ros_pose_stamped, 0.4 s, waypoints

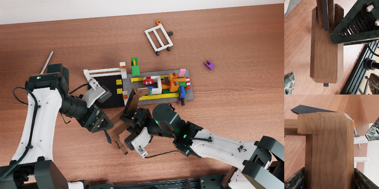R 225 90 125, 27 84 -47, 51 29 81, 50. L 234 159 179, -14 -63 -77, -67 -51 54, 79. Camera 49 61 910, 33 -4 -94, -8 -100 1
right_pose: {position: {x: 0.2246, y: 0.0903, z: 0.1248}, orientation: {x: -0.304, y: -0.802, z: -0.513, w: 0.025}}
right_gripper: {position: 0.0500}
left_pose: {position: {x: 0.2342, y: 0.1592, z: 0.1789}, orientation: {x: 0.867, y: -0.362, z: 0.058, w: 0.337}}
left_gripper: {position: 0.0787}

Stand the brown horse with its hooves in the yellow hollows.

right_pose: {position: {x: 0.2303, y: 0.0974, z: 0.1451}, orientation: {x: -0.295, y: -0.792, z: -0.535, w: 0.014}}
right_gripper: {position: 0.0358}
left_pose: {position: {x: 0.2341, y: 0.1592, z: 0.1789}, orientation: {x: 0.867, y: -0.362, z: 0.058, w: 0.337}}
left_gripper: {position: 0.0786}
